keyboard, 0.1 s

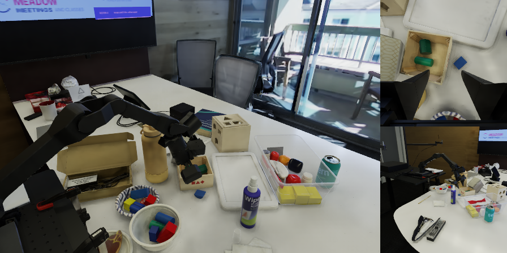R -7 541 685, 28 92 26, 34 16 -93, 66. Camera 638, 0 46 89, 100 1 0

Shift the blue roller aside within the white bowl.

> a8 f2 s20 k4 q4 x1
